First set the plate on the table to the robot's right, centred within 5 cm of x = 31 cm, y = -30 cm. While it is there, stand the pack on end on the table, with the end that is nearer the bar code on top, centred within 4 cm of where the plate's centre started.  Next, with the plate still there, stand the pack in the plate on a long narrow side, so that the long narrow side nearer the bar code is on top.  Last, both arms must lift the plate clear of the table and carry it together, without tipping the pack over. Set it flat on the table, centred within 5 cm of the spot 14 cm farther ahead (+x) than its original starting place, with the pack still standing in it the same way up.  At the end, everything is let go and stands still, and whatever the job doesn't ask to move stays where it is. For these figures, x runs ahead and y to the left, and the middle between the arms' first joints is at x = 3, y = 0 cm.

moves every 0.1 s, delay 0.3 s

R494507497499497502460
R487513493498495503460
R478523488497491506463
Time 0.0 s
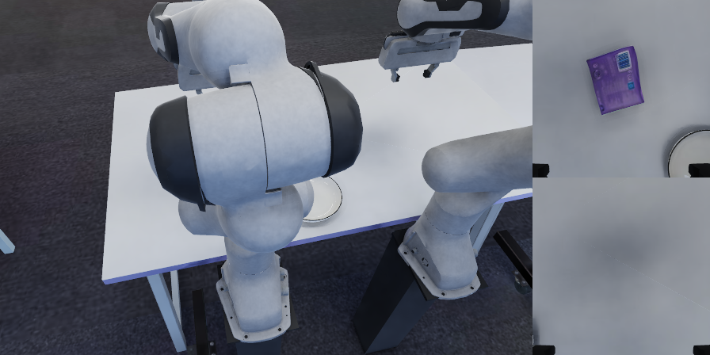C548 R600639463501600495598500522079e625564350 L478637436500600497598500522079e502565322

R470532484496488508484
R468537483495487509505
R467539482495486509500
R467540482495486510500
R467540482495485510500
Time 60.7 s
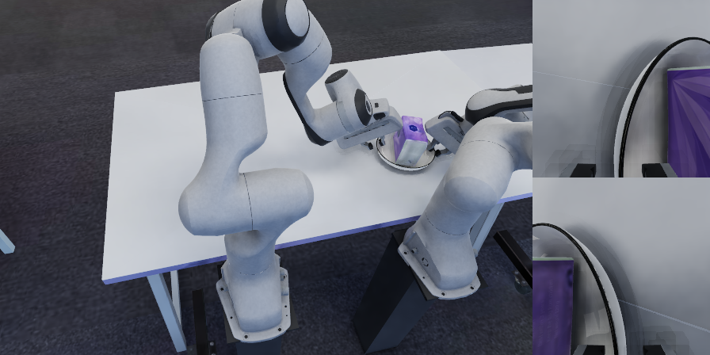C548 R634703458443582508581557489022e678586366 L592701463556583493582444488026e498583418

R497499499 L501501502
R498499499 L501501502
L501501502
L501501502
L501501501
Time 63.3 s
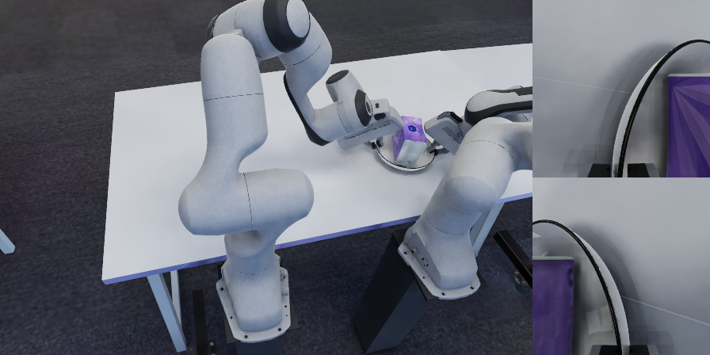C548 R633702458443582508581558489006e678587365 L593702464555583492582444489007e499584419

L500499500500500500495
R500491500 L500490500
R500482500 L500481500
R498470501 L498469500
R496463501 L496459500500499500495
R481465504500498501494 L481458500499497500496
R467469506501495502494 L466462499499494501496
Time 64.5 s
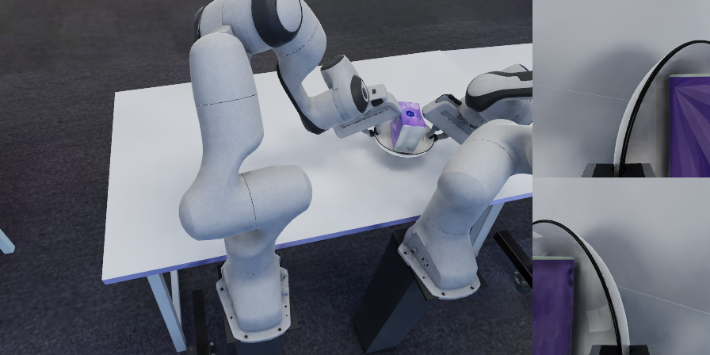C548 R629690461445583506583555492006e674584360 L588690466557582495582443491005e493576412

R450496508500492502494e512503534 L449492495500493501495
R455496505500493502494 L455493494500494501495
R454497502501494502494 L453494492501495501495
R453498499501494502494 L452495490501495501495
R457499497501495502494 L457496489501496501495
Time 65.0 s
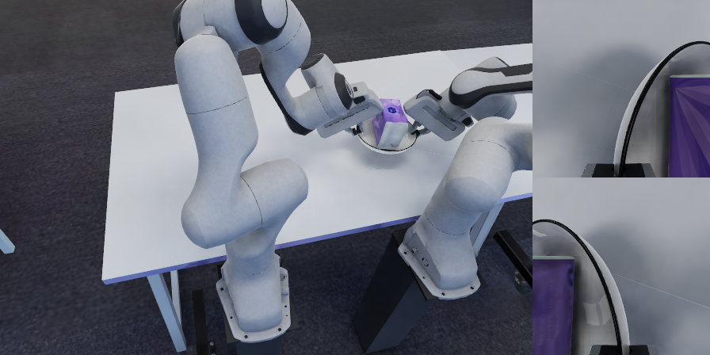C548 R614688464444583500583556498006e677584369 L573688465556583499583443500006e486572405

R455500494501496501494 L455498487501496501495
R453502492501496501494 L453499485501497501495
R458502491500496501494 L458499485501497501495
R456504489500496500494 L456500483
R455504487500496500494 L455501482500498501495
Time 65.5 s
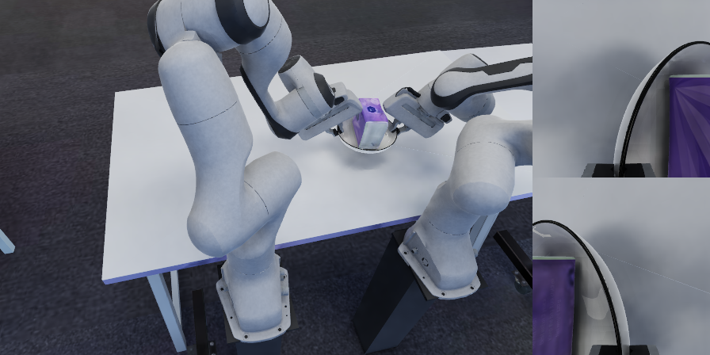C548 R599687464443582497582557503006e679584380 L558687463557582503582443504006e479569398

R460505487500497500494e491493534 L460501483
R458505486500497500494e488493538 L458502481500498501495
R457506485500497500494 L457502480
R461506486 L461502482500498501495
R459506485501497500494 L459503481
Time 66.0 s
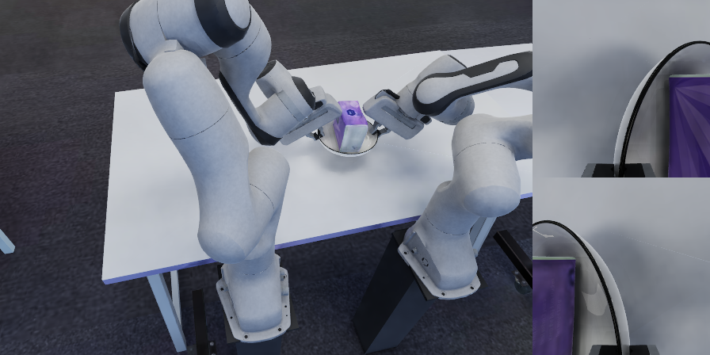C548 R584687461443582495582557506006e676582392 L543688458556582505582443507006e471566389

R457506485501497500494 L458503480499499501495
R462506486 L462503482
R460506485501497500494 L460503481499499500495
R458506485501497500494 L458503480
R462505486501497499494 L463502481500499500495
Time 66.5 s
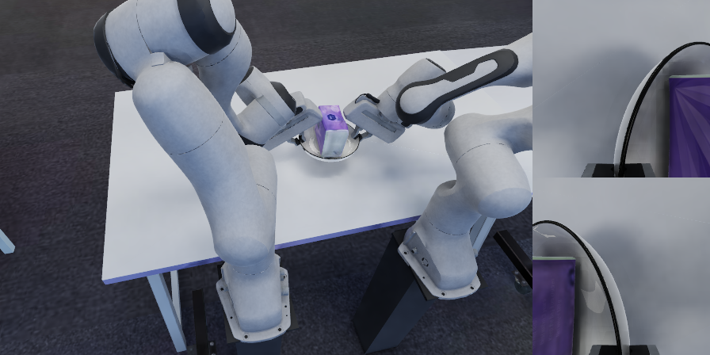C548 R569688457443582493581558508006e670579405 L528688453556583508582444510006e466564379

R460508487501497499494 L461504481
R459510488501496499494e455493540 L460506481500498499495
R469509492502497499494 L470505485
R477514494502498499494 L477510488
R484519497 L485515491e498502505
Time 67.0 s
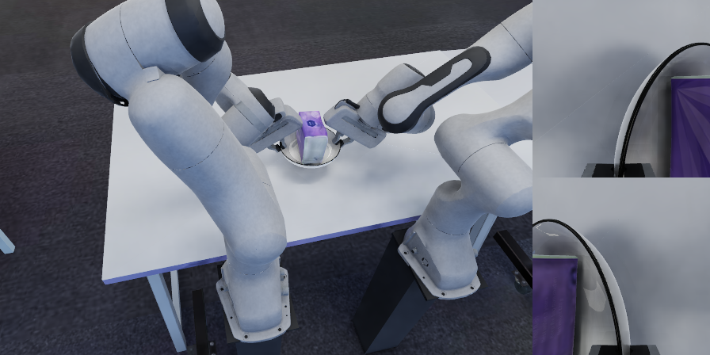C548 R555689451442581491581558510006e660577418 L514690447554584508583445512006e463564369

R491525499 L491521493e497504518
R495528501 L495526495
R498528503503498499494 L498527499
R499527505503498500494 L499526501
R499518506504498500494 L500517502
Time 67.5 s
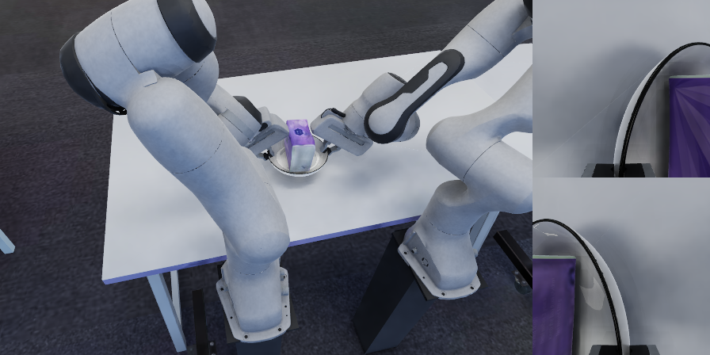C548 R547695448443581490581558510006e648577429 L506695443555583508582444513006e460565368

R499510507504498501494 L499510502
R498504506504498502516 L499504502502499499517
R498502506503498502516 L499501502502499499517
R498502505503498502515 L499501501502499499516
R498502504502498502500 L499502499
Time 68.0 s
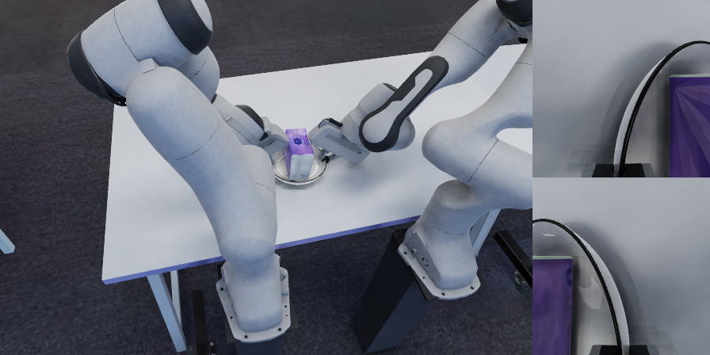C548 R547702448444582490582557510006e641579436 L506702443554584507583445513006e458568377

R498502505502498501500 L499502497
R499502505502499501500 L500503496
R499502505503499501500 L500502496
R499502505503499501500 L500502496
R504494506503499501500 L494494495
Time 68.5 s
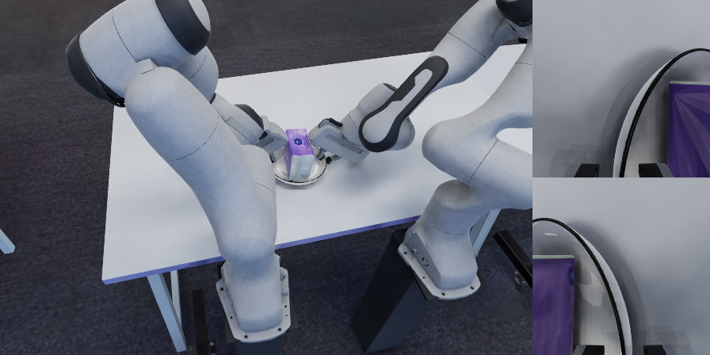C548 R547702448444582490582557511022e642579435 L506702444555583508582445513022e458568376

R510486507 L489486494
R521472508 L479472492
R531462507 L471464487e530477442
R535462506e564496439 L469467483e529481442
R533467504e559503442 L471472480496501502500e524487447
R521479500 L481485481496501502500
R508487498 L492496483496501501500
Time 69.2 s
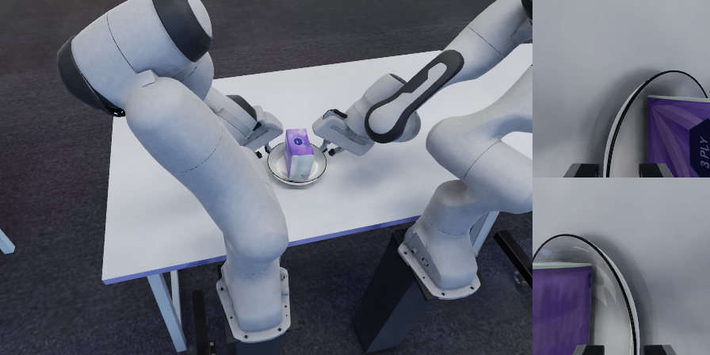C548 R550694450443582490581557512022e651578428 L501692446556582512581442512022e460565366

R500493496 L502502485496501499500
R498496496 L506504487496501499500
R498498497 L506504488497501499500
R500499499 L505504488497501499500
L504504489497501499500
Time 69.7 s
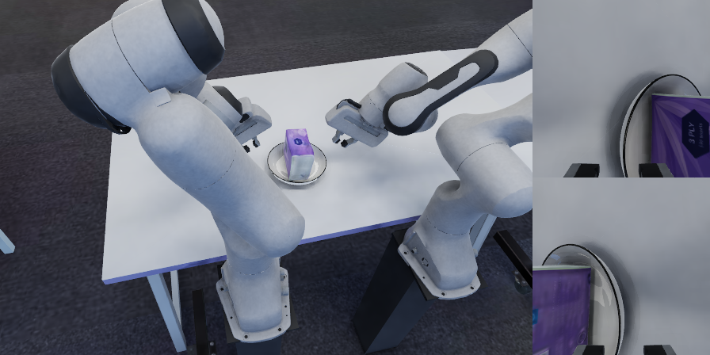C548 R557688451443582492581557512022e663578415 L494686444554583512582445513022e465562355

L504504489
L504504489
L504504489
L504504489
L502503490
L501502493
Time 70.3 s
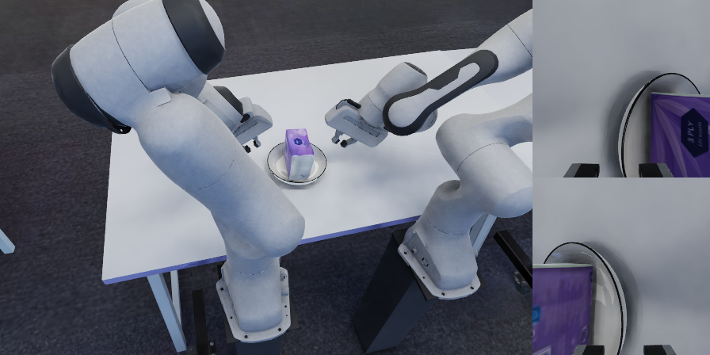C548 R557688451443582491581557512022e663578415 L495686444554583511582445513022e465562355

L499501496
hold
hold
hold
hold
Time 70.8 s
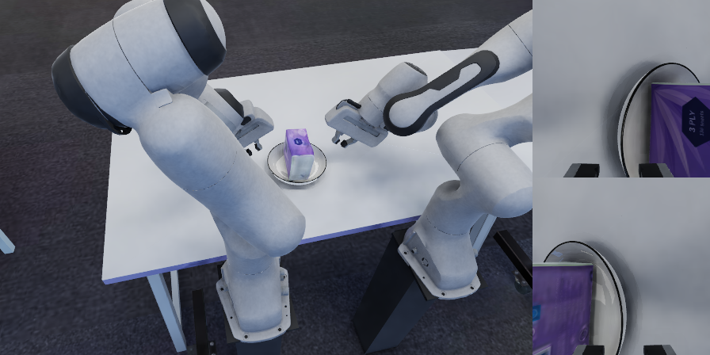C548 R557688451443582491581557513022e664578415 L496687441555583509582444514022e465562355

hold
hold
hold
hold
hold
hold
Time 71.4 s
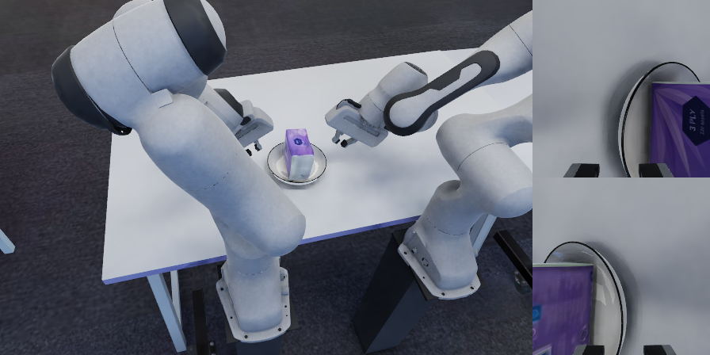C548 R557688451443582491581557513022e664578415 L495687441555583509582444514022e465562354

hold
hold
hold
hold
hold
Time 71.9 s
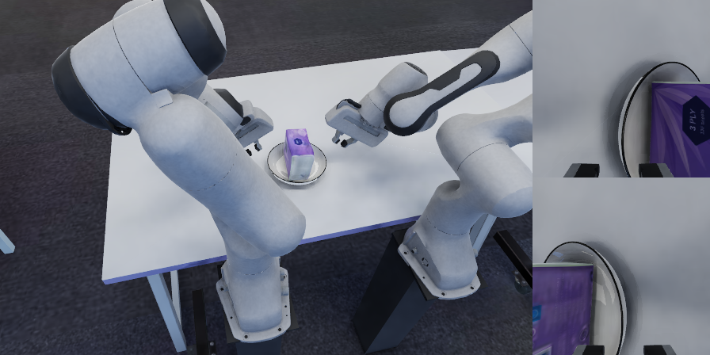C548 R557688451443582491581557513022e664578415 L495687441555583509582444514022e465562354

done
